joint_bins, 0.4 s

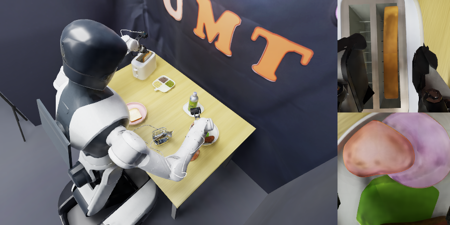R joints -52 -61 63 -73 -66 -41 52, 539 -212 67, 40 36 -84, 82 -55 16, 96. L joints 38 -51 -68 -61 46 12 -53, 646 493 231, 68 18 -71, 26 -97 0, 35. Camera -118 -613 1256, 39 43 -81, 74 -67 0

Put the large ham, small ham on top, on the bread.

130 127 113 146 113 135 102 204 128 128 128 128 128 128 128 74
